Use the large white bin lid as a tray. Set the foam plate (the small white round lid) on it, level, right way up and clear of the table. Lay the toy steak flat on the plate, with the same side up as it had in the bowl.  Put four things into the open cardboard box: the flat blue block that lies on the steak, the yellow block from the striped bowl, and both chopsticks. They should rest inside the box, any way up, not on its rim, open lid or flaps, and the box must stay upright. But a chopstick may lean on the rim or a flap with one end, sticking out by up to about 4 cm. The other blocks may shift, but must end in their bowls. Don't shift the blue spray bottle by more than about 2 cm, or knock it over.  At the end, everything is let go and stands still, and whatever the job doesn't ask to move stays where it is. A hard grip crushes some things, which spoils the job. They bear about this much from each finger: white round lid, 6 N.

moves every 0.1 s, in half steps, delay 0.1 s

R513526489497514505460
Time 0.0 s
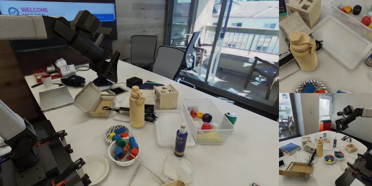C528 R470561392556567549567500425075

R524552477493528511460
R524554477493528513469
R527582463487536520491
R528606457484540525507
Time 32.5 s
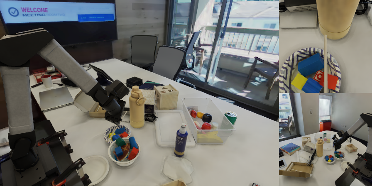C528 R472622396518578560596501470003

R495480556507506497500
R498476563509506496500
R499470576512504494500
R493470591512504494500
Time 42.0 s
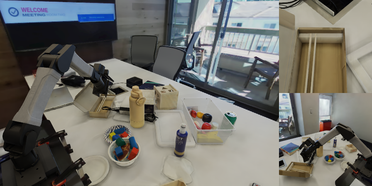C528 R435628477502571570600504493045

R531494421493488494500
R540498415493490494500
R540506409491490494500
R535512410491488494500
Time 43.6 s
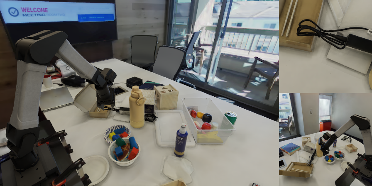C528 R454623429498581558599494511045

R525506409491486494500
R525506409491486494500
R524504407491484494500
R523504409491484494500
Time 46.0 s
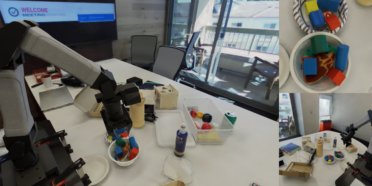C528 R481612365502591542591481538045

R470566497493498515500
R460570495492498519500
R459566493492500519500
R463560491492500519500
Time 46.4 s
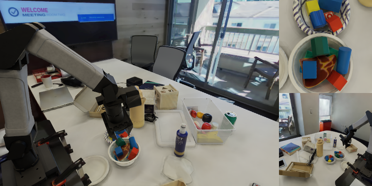C528 R481615367501591541590481539045

R466552488492502517500
R470548487493502515500
R473544485493504515500
R472542487493504515500
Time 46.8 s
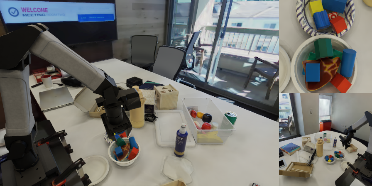C528 R480618367499591541590483540045

R472542487493502513500
R475542486493502513500
R474540488493502513500
R483530494494502509500
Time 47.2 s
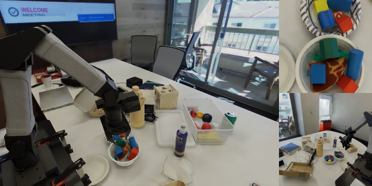C528 R478620367496592540591486540045

R490522498
R496514501
R494510499
R496506499
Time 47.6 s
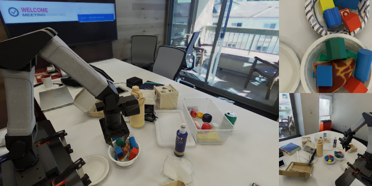C528 R476624366493592538591490540045

R498504500
R499504498
R499504498
R499504498
R498504500
hold
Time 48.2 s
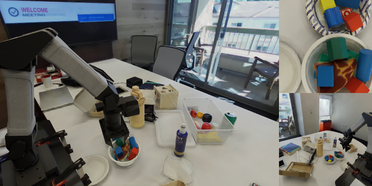C528 R476625366493592537591491540045

hold
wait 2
R497518514
R495538530
R488552536
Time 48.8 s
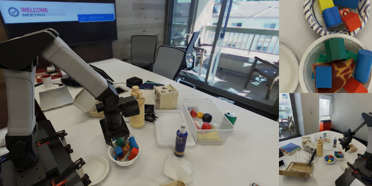C528 R476626367494592538591490540045

R482554535499502506500
R487536520499504506500
R491530512
R498530508
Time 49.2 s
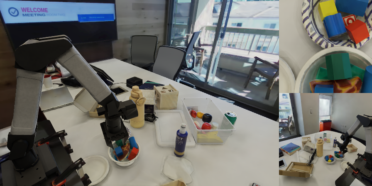C528 R474635373493592537591491541045

R499524506
R494524501
R498520500
R500514500
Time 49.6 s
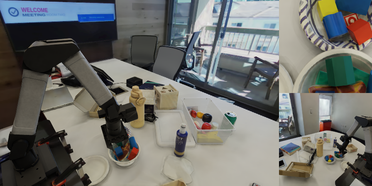C528 R474639374493592537591491540045

R498514500
R500514500
R502516500
R500518500
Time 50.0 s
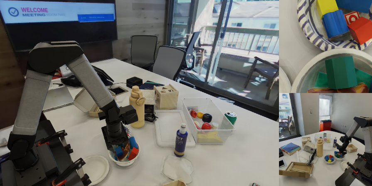C528 R474642374493592537591491539045

R500518500
R500514500
R500508500
hold
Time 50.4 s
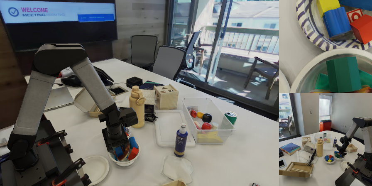C528 R474644374493592537591491539045

R501500502502500499495
R501498502502500499495
R500498500500500500491
R502498500500500500491
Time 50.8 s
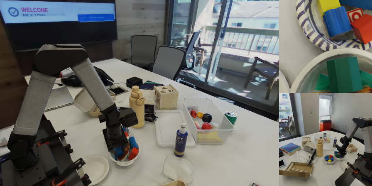C528 R474645374493592537591491539038

R501498502500500500491
R501498502500500500491
R501498502500500500495
R504498501500500500491
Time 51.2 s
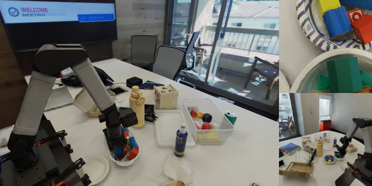C528 R474645374493592537591491539028

R504498501500500500495
R503498503500500498495
R505498503502500499495
R506498501502500499505
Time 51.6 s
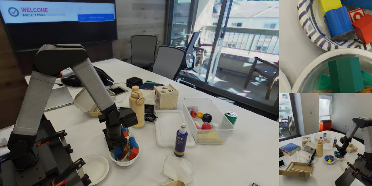C528 R474645374493592537592491539027

R506498501
R505498503
R505498503
R503498503
R503498503
R503498503
R501498502
R501498502
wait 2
R531460515505498489500
R561424528509498478500
R553386529509498478500
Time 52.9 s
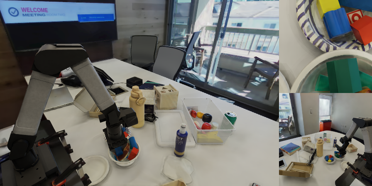C528 R475644375493592538591491539027

R534362522508500483500
R498384534508500494500
R478418552510502502500
R466452552508502508500
